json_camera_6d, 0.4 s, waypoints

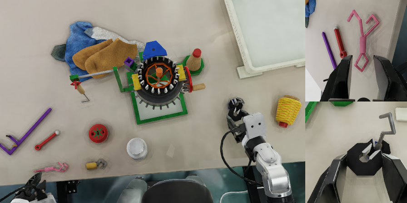R 240 42 898, -29 -65 71, 94 -32 9, 40. L -305 214 854, 20 -54 82, 18 84 51, 26. Camera 927, 0 -26 -96
{"right": {"position": [0.240, 0.042, 0.898], "rotation": [-0.163, -0.693, -0.702, 0.943, -0.318, 0.094], "gripper": 0.040}, "left": {"position": [-0.305, 0.214, 0.854], "rotation": [0.963, -0.050, -0.264, 0.182, 0.843, 0.505], "gripper": 0.026}}

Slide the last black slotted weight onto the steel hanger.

{"right": {"position": [0.240, 0.034, 0.902], "rotation": [-0.172, -0.685, -0.708, 0.939, -0.332, 0.093], "gripper": 0.000}, "left": {"position": [-0.305, 0.214, 0.854], "rotation": [0.963, -0.049, -0.264, 0.182, 0.842, 0.507], "gripper": 0.027}}
